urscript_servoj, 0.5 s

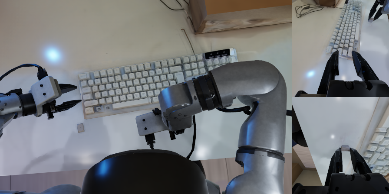R joints -89 -33 87 -26 96 79 -20, 160 -69 23, 0 -6 -100, 99 15 -1, 21. L joints -38 93 -66 2 -58 -19 -46, 241 177 65, 26 -77 -58, -95 -32 1, 32. Camera 105 7 689, 19 -1 -98, -7 -100 0
servoj([-1.5551, -0.5754, 1.5178, -0.4601, 1.6686, 1.3860, -0.3433]) # right
rq_move(187) # right
servoj([-0.6610, 1.6241, -1.1523, 0.0334, -1.0146, -0.3329, -0.7946]) # left
rq_move(153) # left

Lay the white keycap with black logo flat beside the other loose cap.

servoj([-1.6807, -0.6025, 1.5822, -0.4967, 1.7565, 1.3086, -0.3402]) # right
rq_move(210) # right
rq_move(151) # left
